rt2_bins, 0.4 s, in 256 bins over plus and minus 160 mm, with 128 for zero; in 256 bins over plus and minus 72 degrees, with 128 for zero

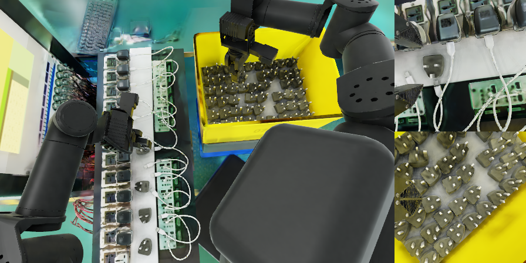R 301 -362 97, -25 -2 -97, -9 100 0, 0. L 416 72 97, 5 2 -100, -80 -59 -5, 60. Camera 164 40 817, 17 -20 -97, -76 -65 0

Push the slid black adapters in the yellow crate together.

0 103 113 93 131 111 172 255 128 128 128 128 128 128 115
